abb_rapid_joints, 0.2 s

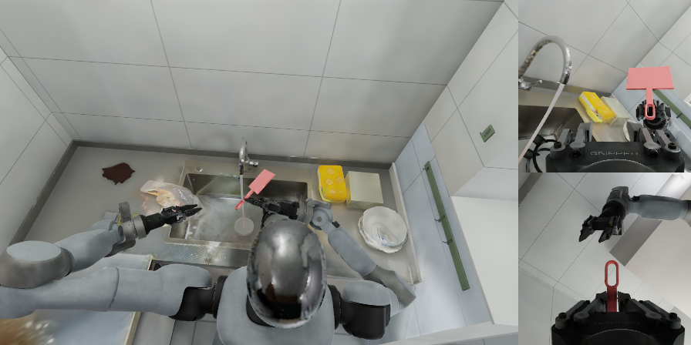R joints -45 56 -13 111 -86 30 32, 346 113 556, -1 95 32, -63 -25 74, 14. L joints 52 43 38 -120 -121 -13 67, 312 288 532, 55 -81 -22, -56 -55 62, 46. Camera -149 42 1443, 57 3 -82, 8 -100 2
T_ROB_R: MoveAbsJ [-44.8,55.6,-12.6,111.2,-85.9,30.3,32.0], vmax, fine, tool0;
T_ROB_R: g_MoveTo 14.2;
T_ROB_L: MoveAbsJ [52.2,42.8,38.2,-120.3,-120.9,-12.7,67.1], vmax, fine, tool0;
T_ROB_L: g_MoveTo 45.7;

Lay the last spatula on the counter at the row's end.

T_ROB_R: MoveAbsJ [-40.3,57.4,-17.0,111.2,-85.2,31.3,26.9], vmax, fine, tool0;
T_ROB_R: g_MoveTo 0.0;
T_ROB_L: MoveAbsJ [51.9,42.2,36.2,-122.4,-121.5,-12.4,66.2], vmax, fine, tool0;
T_ROB_L: g_MoveTo 46.3;
